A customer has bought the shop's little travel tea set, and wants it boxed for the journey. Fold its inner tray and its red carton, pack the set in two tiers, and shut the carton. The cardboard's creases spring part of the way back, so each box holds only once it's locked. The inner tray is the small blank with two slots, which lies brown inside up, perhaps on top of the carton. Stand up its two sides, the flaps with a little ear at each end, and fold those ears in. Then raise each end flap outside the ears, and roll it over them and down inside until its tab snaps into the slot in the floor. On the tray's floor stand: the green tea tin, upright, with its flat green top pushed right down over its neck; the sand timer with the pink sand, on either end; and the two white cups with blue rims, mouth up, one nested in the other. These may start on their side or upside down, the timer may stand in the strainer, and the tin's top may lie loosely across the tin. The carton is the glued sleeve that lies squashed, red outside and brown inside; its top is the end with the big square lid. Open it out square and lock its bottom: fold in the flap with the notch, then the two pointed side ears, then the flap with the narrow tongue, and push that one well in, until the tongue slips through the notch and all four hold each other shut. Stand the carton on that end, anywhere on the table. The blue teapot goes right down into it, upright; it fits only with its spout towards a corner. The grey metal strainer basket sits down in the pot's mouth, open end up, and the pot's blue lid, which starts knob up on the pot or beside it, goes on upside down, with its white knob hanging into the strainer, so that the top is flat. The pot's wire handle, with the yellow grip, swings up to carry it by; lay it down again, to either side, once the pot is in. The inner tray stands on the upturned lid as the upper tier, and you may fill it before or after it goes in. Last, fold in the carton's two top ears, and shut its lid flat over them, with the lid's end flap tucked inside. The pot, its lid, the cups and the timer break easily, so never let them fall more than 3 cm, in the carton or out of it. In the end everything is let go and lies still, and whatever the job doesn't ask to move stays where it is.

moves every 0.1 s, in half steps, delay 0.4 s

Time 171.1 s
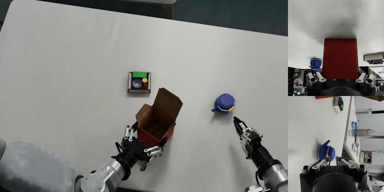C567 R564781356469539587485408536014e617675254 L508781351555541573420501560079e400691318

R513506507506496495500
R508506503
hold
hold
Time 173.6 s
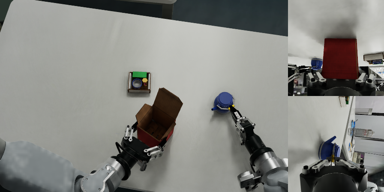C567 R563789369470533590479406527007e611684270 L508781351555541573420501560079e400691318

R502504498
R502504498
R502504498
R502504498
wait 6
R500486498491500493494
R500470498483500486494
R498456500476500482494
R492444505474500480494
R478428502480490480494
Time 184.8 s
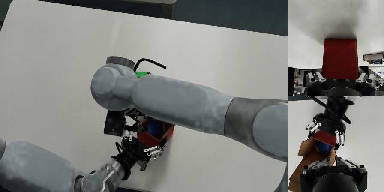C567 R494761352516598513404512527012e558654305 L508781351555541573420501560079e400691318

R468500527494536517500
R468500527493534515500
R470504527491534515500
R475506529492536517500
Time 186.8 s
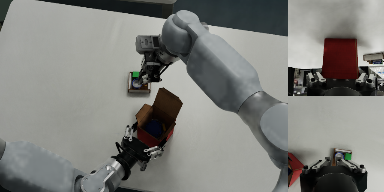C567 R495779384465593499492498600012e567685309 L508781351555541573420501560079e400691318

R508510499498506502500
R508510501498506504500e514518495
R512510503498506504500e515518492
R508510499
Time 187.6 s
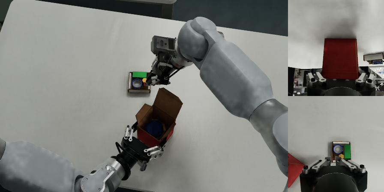C567 R500783384460592500502500600012e572690307 L508781351555541573420501560079e400691318

R496522500500502500500
R494540499
R494538497500502500500
R492530497
R492526499
R492524497
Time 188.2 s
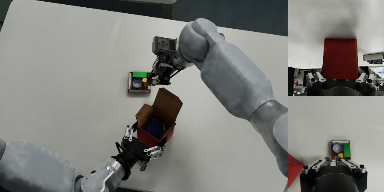C567 R501785385460591501503500600012e572691306 L508781351555541573420501560079e400691318

R496518500
R496516502
R496518500
R496514498
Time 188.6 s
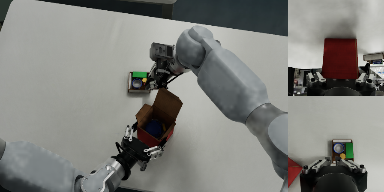C567 R499791384459591502504500600012e571694307 L508781351555541573420501560079e400691318

R494512499
R490510501
R488508499
R494506501500500500488
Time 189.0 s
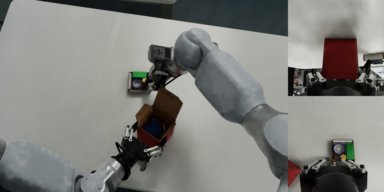C567 R498794384459591502504500600012e570696307 L508781351555541573420501560079e400691318

R498504500500500500488
R500502500500502500494
hold
hold
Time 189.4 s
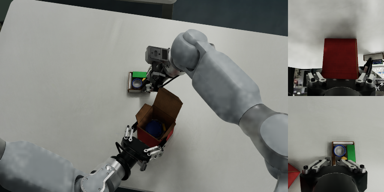C567 R496795384459591502504500600009e568697308 L508781351555541573420501560079e400691318

hold
hold
hold
hold
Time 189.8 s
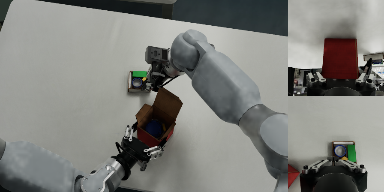C567 R496795385459591502505500600002e569697308 L508781351555541573420501560079e400691318

hold
R500478500
R500456500
R497422506502508500498
R495402511502516500498
R489388511502522502498
R487382511502524502498
R477394494502524500498
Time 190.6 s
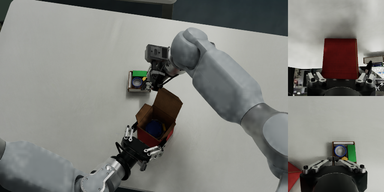C567 R496791384460592502506501600002e570694307 L508781351555541573420501560079e400691318

R466410479504524500498
R458444456502520500498
R471472447503518494498e472360481
R472490440501516494498
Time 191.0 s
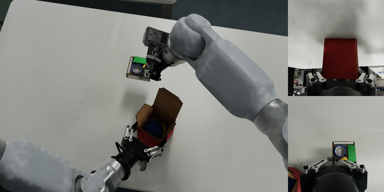C567 R495771385461592508523501597002e574683305 L508781351555541573420501560079e400691318

R472492436500516496498
R470490435500516498498e478430480
R472490442502512498498e480442482
R503494443502508496498
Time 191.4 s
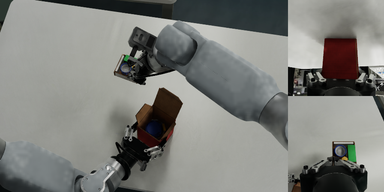C567 R486760377461591516539501592002e572661302 L508781351555541573420501560079e400691318

R526496439500508498498
R545496441500508500498
R551496443500506500498e530454453
R538496462e504448461
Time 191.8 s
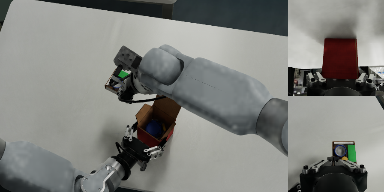C567 R481759365464591520549500587002e570649298 L508781351555541573420501560079e400691318

R541496466502504498498
R541498466502506498498
R538498462e510464463
R520498480500502500498e484458475
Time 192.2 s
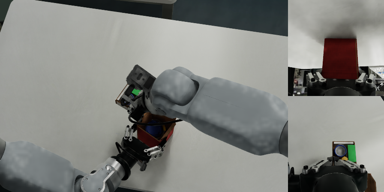C567 R489758354465591521554501584002e577644291 L508781351555541573420501560079e400691318

R521498486
R523498486502504500498
R521496484e488466477
R515496487e472460481
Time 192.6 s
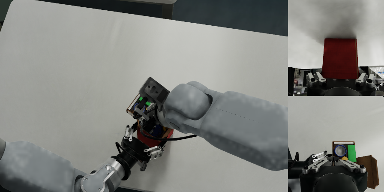C567 R495758347466591522556501583002e579638284 L508781351555541573420501560079e400691318

R517496492
R515498492500502498498
R511498493e485478487
R511496493e481474486
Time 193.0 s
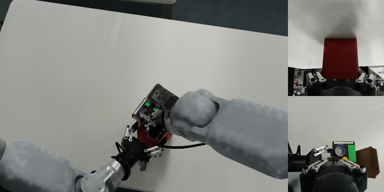C567 R499758344466591523558500582002e577632281 L508781351555541573420501560079e400691318

R514496495502502500498
R508498499
R502498502e494492497
R500496504e492492497
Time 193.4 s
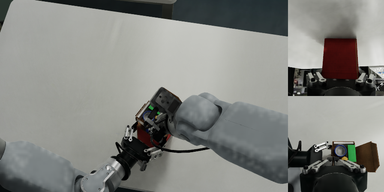C567 R501758342467591523558501581002e575629279 L508781351555541573420501560079e400691318

R502496504
R500496504
R500496504
R500496504
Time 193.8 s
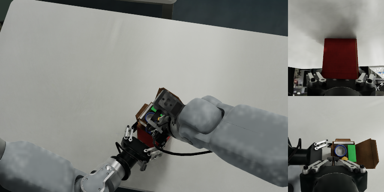C567 R502758341467591524559500581002e574627277 L508781351555541573420501560079e400691318

hold
hold
hold
R504514504 L500500500500500500514
R509526507
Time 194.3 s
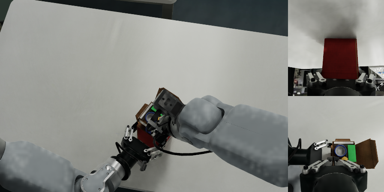C567 R502758341467591524559500581002e573627277 L508781351555541573420501560079e400691318

R508536503 L500500500500500500509e471532487
R504536502 Le462540482
R502532500 L496504498
R502528500e490510517
R502530502e492512519 Le477528486
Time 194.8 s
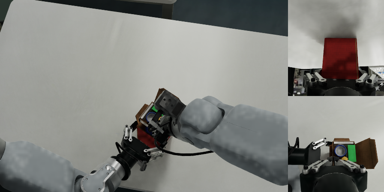C567 R503761342467591524559500581002e573628279 L508781351555541573420501560088e399692318

R504534502498500500498 Le470534483
R504538502494500503498
R502536502494500503498
R502530502
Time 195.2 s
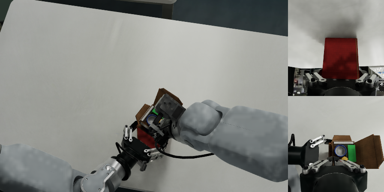C567 R503767342467591524559500581002e572631283 L508781351555541573420501560089e395696316

R502524500496500502498 Le481524488
R502520502e511522511 Le481524486
R502518504496500502498
R500516502
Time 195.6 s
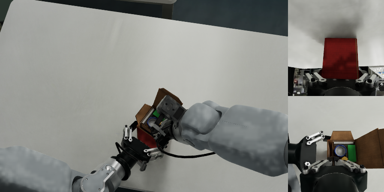C567 R504773343466591522559503581002e572635287 L508781351555541573420501560089e393699315

R500516502
R502522496
R505524493
R504512496 Le491514493
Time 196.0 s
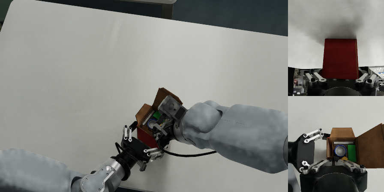C567 R504777343464591520558505581002e573638289 L507782351555541573420501560089e391701313

R502506496 Le491512493
R501504494
R501504494
R502504496
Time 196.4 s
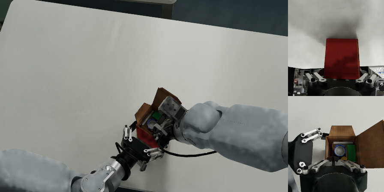C567 R504779344464591520559505581002e573640290 L508781351555541573420501560089e390702313

R502504496
R502504496
hold
hold
R500502498500500500514
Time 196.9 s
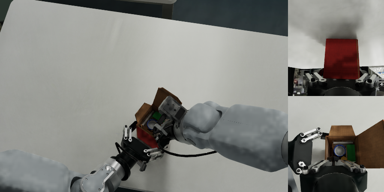C567 R504779344464591520559506581002e573640290 L507782351555541573420501560089e389703312

R500500498500500500505
hold
R498496504
R504482502
R510468499
R512438499 L502476500
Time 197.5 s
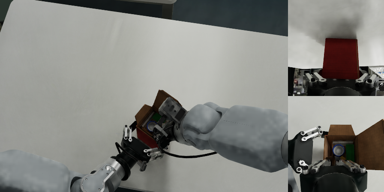C567 R504780343464591520559506581007e573640290 L508782351555541573420501560089e389703312

R514420497 L502452500e483484494
R516412500e530458437 L500438502502500500500e481478492
R518418500502502504500e528464437 L498442500
R525440512506504520507 L498446498
